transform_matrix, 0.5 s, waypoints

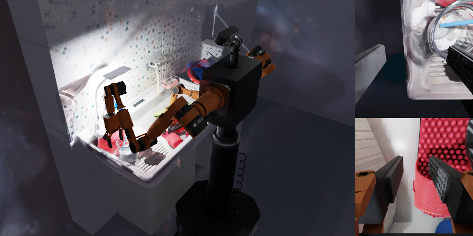R 507 -106 77, 7 24 -97, -29 -92 -25, 32. L 452 400 334, -2 0 -100, -2 -100 0, 73. Camera -599 1263 1404, 49 -66 -56, -80 -59 0
right matrix: 0.955 -0.289 0.073 0.507 -0.298 -0.923 0.242 -0.106 -0.002 -0.253 -0.967 0.077; gripper: 0.032
left matrix: 1.000 -0.015 -0.022 0.452 -0.015 -1.000 -0.001 0.400 -0.022 0.001 -1.000 0.334; gripper: 0.073

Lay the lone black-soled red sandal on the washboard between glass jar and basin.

right matrix: 0.954 -0.290 0.075 0.507 -0.300 -0.924 0.236 -0.101 0.001 -0.247 -0.969 0.046; gripper: 0.033
left matrix: 1.000 -0.015 -0.020 0.450 -0.015 -1.000 -0.002 0.399 -0.020 0.002 -1.000 0.333
